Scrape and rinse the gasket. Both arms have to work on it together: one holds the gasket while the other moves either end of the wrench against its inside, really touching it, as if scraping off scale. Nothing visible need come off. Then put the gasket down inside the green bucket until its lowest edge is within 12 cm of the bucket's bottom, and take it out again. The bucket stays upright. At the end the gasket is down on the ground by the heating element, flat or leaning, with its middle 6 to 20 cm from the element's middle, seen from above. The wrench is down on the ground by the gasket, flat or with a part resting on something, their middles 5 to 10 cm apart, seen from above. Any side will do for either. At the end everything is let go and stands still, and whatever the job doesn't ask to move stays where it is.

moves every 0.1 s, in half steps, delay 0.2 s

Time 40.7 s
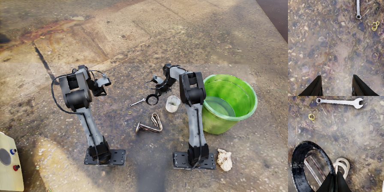C556 R514722401450585485566549557005 L431713403539590521548500412035

R436546503495480518496 L500504500
R430554505495478520496 L500504500
R433568495493478519496 L500504500
R441576486489478519496 L500504500
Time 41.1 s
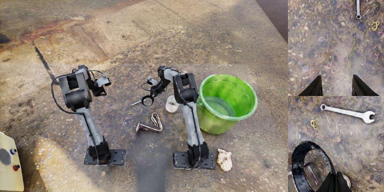C556 R506730404446582481558553563005 L431713403539590521548500412035

R451570484489480517496 L500504500
R463562485491484515496 L500504500
R473550482493486513496 L500504500
R479538482493488513496 L500504500
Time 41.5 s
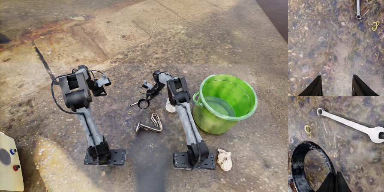C556 R499744405444579474549557566005 L431713403539590521548500412035

R479530484495490510496 L500504500
R481522483493492511496 L500504500
R483518481493492509496
R483516483493494509496
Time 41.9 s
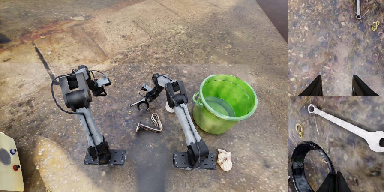C556 R499750405443577472546558567005 L431713403539590521548500412035

R485516481492494507496
R484516479492494507496
R487518481492494507496
R487514481492496507496
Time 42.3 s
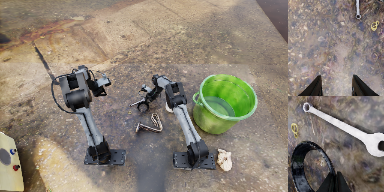C556 R498753405443577471544558568005 L431714403539590520548499412035

R485512481492496507496
R487506481492496507496
R487504481492496507496
R487502481492496507496
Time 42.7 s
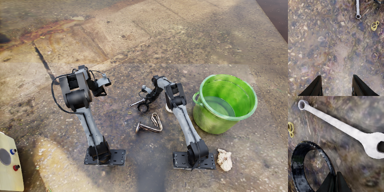C556 R498755405443577471544559568005 L431714403539590520548499412035

R487502481492496507496
R487502483494496506496
R487502483492498507496
R489502483494498504496
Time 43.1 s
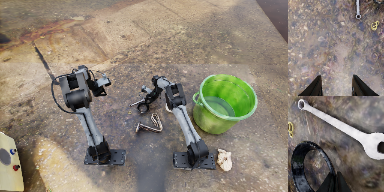C556 R498755405442576470543559568005 L431714403539590520548499412035

R489500487494498502496
R493498492
R498500496
hold
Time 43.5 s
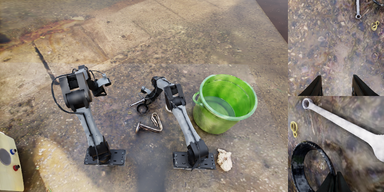C556 R496755403441574468541562567005 L431714403539590520548499412035

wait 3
R502504502
R502508502
R502512502
R502516502
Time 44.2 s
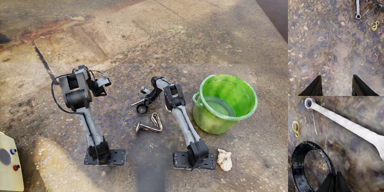C556 R496755402441574467541562567005 L431714403539590521548500412035

R502512504
R500506506
R500502506504500500518
R502500504502500500518
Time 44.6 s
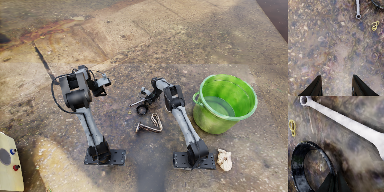C556 R496757402441573467541563566005 L431714403539590520548500412035

R504498506504500498514
R511502511508500493500
R517490517510498493500
R526480520510498493500
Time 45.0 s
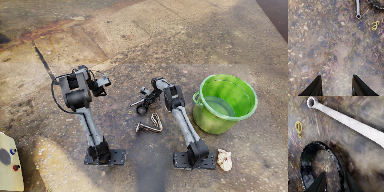C556 R495756401439571465539566564021 L431714403539590520548500412035

R532460524510498493500
R534442526507498491500
R538412529508500493500
R535382538512500495500
R527358540514500497500
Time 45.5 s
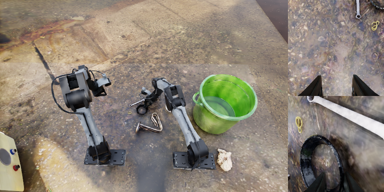C556 R498755400440571463539567563021 L431714403539590520548500412035

R523350534512500497500
R520378523508498495500
R519406515506498494500
R519438511506498494500
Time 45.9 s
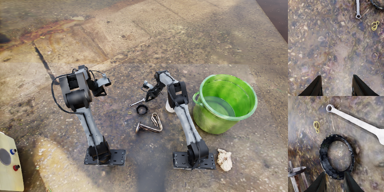C556 R500737405439571466539565565021 L431714403539590520548500412035

R519456507504500494500
R515462511508500493500
R513462515510500495500
R513462517510500495500
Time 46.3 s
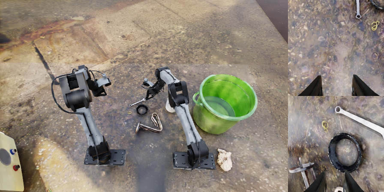C556 R501734404440571464539566564021 L431714403539590520548500412035

R511462517512500495500
R509464517510500497500
R507474514508500497500
R503492508
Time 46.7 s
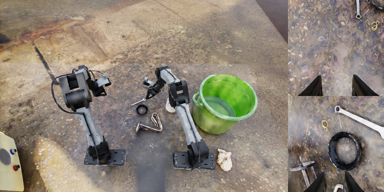C556 R502731405441573466540563566021 L431714403539590520548500412035

R502504500
R500506498
R498504498
R498504498
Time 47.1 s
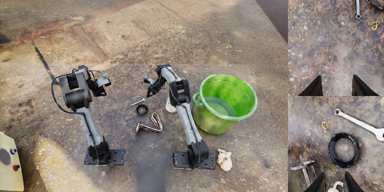C556 R503729406442574467541562567021 L431714403539590520548500412035

R498504498
R498504498
R498504500
R498504500
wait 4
R500506498
R500508496
R500508494
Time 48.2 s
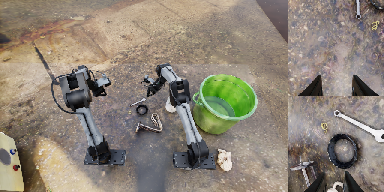C556 R503729407441574468540561568021 L431714403539590520548500412035

R502508494
R502508496
R502508496
R500508494
R500508494
R502508496
R502504498
R500504498
R498504498
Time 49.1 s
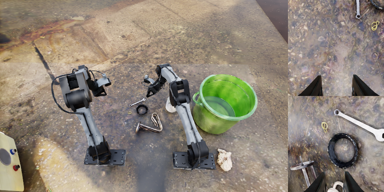C556 R503729406442574467541562568021 L431714403539590520548500412035

hold
hold
hold
hold
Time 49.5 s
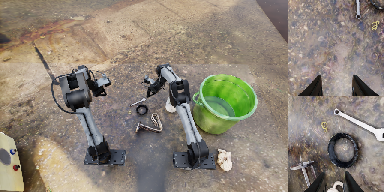C556 R503729406442574467541562568021 L431714403539590520548500412035

done
